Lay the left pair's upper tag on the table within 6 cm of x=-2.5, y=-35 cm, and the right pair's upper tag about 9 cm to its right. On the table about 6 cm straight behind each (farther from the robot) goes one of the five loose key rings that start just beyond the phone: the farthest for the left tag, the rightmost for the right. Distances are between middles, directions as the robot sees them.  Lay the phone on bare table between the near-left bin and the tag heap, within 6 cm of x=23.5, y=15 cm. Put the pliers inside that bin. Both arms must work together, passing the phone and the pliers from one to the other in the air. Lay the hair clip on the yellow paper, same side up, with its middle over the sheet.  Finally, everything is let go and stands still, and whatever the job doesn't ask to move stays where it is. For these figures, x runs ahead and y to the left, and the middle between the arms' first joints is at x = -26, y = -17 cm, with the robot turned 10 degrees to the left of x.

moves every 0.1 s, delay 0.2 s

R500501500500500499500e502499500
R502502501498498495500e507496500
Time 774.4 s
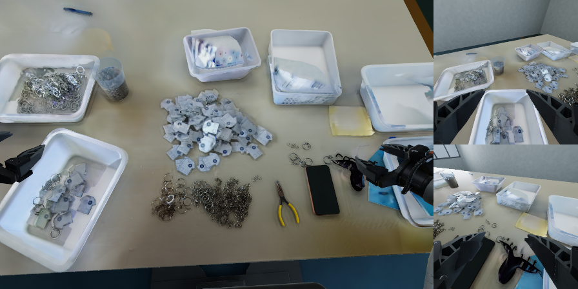C565 R598665319462557573590504544079e586649206 L400629313527557578593503465079e399624191

R503505502496496489500e515492500
R505506504496494483500e522487500
R506508504495492478500e528482500
R507509505493489473500e534476502
R508509506493487469500e538471504
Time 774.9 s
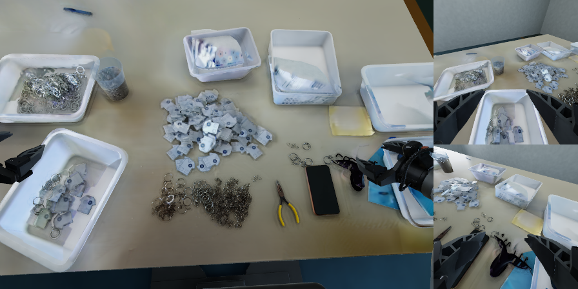C565 R600667320470567568587489548079e592646207 L400629313527557578593503465079e399624191

R507508506494484466500e539466506
R506508505493481464500e539460509
R503507506494479462500e539455514
R499505507495476462500e536451518
R493507505495472462500e532448522
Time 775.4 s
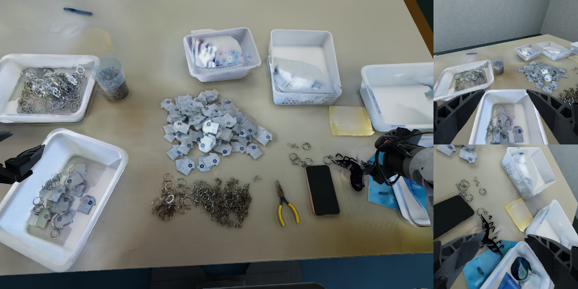C565 R606670324500582557554452569079e610630210 L400629313527557578593503465079e399624191

R488507504495469463500e528445527
R481510499494467465500e522445531
R475513496495465467500e515445535
R470517490494463470500e509446538
R468521483492462473500e503448540
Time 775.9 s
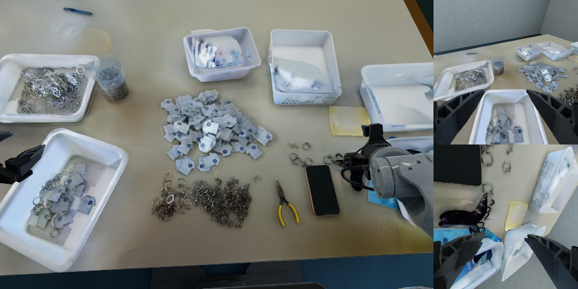C565 R601672327524576561476444579079e624604223 L400629313527557578593503465079e399624191

R468523476491462476500e496454540
R469526469490464480500e491459540
R472526464490466483500e487463540
R477524461489468485500e484467539
R482523458489471487500e482472535
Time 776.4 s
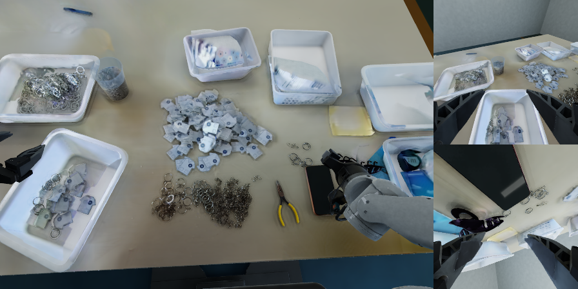C565 R584682317512574566411478540079e622579244 L400629313527557578593503465079e399624191

R486519460490474490500e481477532
R490517462490479492500e482482527
R494512468491483494500e485487521
R496509475493488496500e488491515
R499505485496493497500e493495509
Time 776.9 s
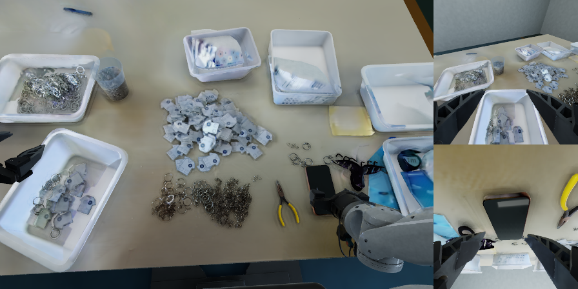C565 R578690301500582557400497504079e615568258 L400629313527557578593503465079e399624191

R499502493498497499500e497499504
R499501497
hold
hold
hold
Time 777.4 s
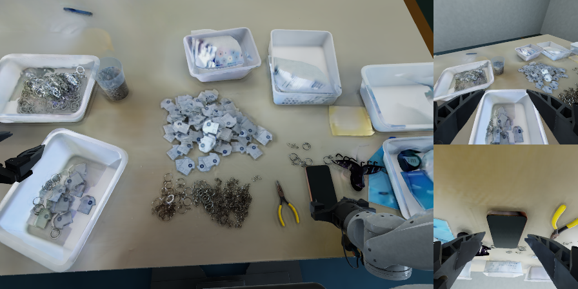C565 R577692296497585553400500495079e612567262 L400629313527557578593503465079e399624191

Re500500500
Re500500500
Re500500500
Re500500500
hold
hold
hold
hold
Re500500500
Re500500500
Re500500500
Re500500500
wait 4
R500507500e501508503
R499521500e503524507
R500526498e504529507
R500517496e502517504
R501506498
hold
hold
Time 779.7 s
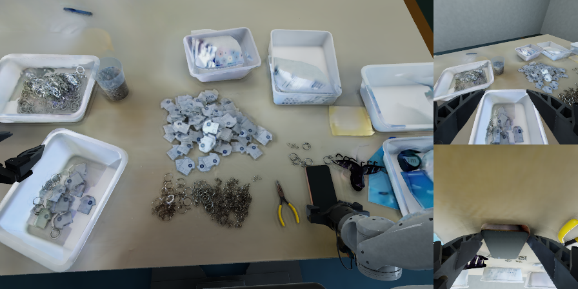C565 R576699295497585553400500495079e613574264 L400629313527557578593503465079e399624191

hold
R501500500500500500477
R501500500500500500477
R500500500500500500486
R500500500500500500486
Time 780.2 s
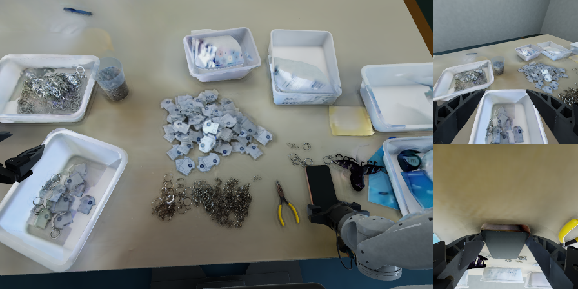C565 R576699295497585553400500495072e613573264 L400629313527557578593503465079e399624191

R500500500500500500486
R499487504
R497474508
R491463521
R489461528
R491474521
R495488510
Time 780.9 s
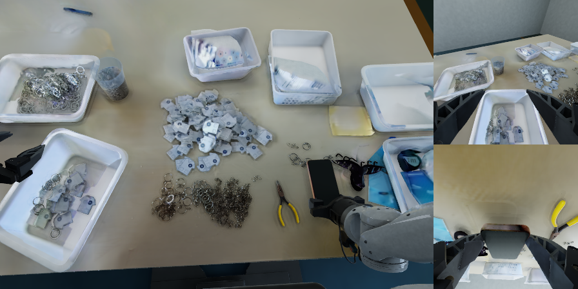C565 R575690299498586551400500496072e611565262 L400629313527557578593503465079e399624191

R498498502
R499498501
R499498502
R499499501
hold
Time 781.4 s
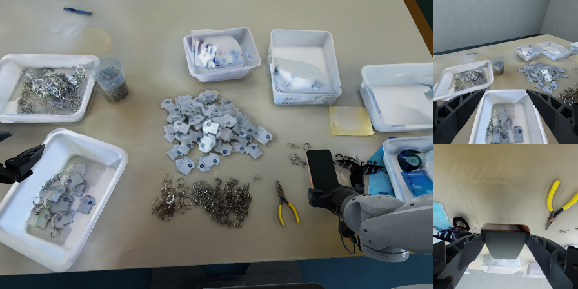C565 R574685303497585553400500495072e609560262 L400629313527557578593503465079e399624191

hold
R497498506501497499490e497499504
R491495522503490498490e489494512
R480492541504481497490e478489522
R466489556505473496490e467486530
R446486561504466496490e456486535
R425486557502462497490e447488538
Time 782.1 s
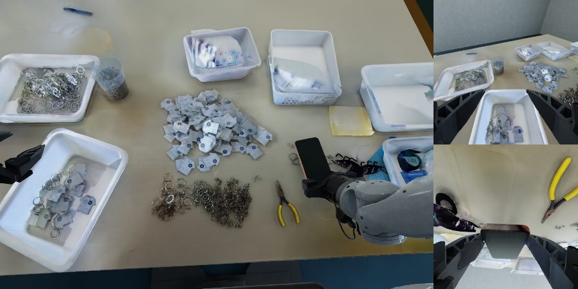C565 R567683313489583554403503476072e603557267 L400629313527557578593503465079e399624191

R406487545501461498490e442493537
R395490528499462499490e440499533
R393493509496465500490e442503527
R402495496495471500490e448506520
R422497489496478501490e459507514
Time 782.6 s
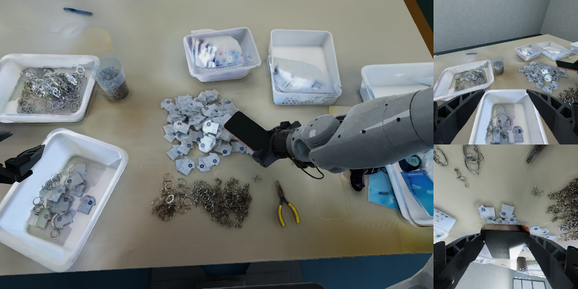C565 R519677333458584533443504418072e576553284 L400629313527557578593503465079e399624191

R451498490497487501490e475505508
R481500496499495500490e490503503
R496500500
hold
hold
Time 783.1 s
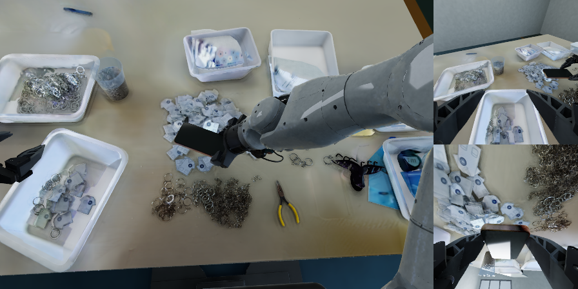C565 R498676329452585520462500408072e563554288 L400629313527557578593503465079e399623191

hold
L501500501e499499501
L503500503500502501500e496496503
L506499506499505502500e491491506
L509499510499507503500e487486510
L513500513498509504500e484482513
L516502515498510506500e482478517
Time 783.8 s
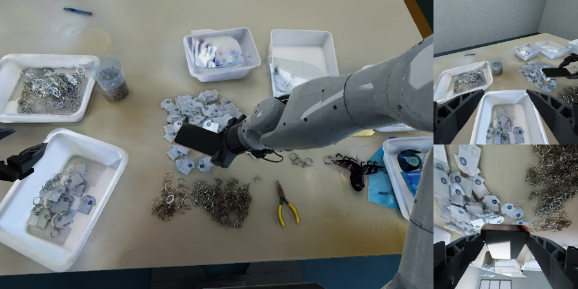C565 R498676329452585520462500408072e563554288 L402629314530557576592505460079e397621193

L519502517497512506500e481474520
L522504518496513507500e481470525
L525505519496515507500e481466529
L528508518496516508500e484463532
L529511518495516508500e487461536
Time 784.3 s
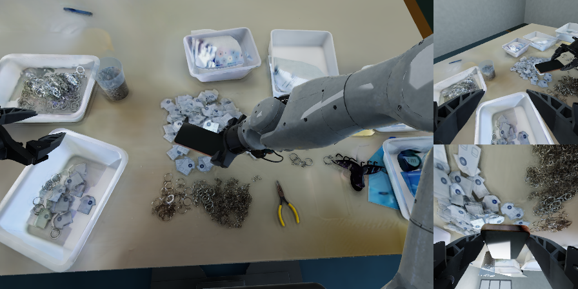C565 R498676329452585520462500408072e563554288 L412629323538564567580512442079e388608204

L531513517494517509500e490459541
L532515516494517510500e495458544
L534518514494518509500e501459547
L535520513493518509500e506459550
L532521511493517511500e513459551
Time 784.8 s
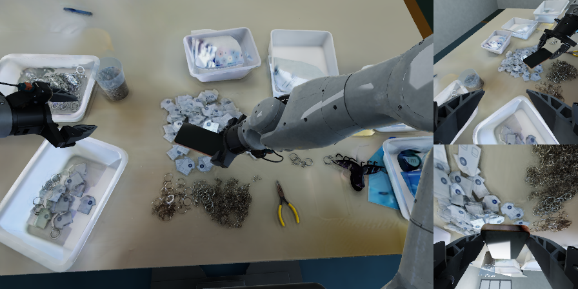C565 R498676329452585520462500408072e563554288 L428634332546575548556517419079e383588223

L533521510494517511500e519462551
L533524508494517510500e525465551
L532525506494517510500e531468550
L531526505494517511500e536472548
L531525503495517511500e540476546
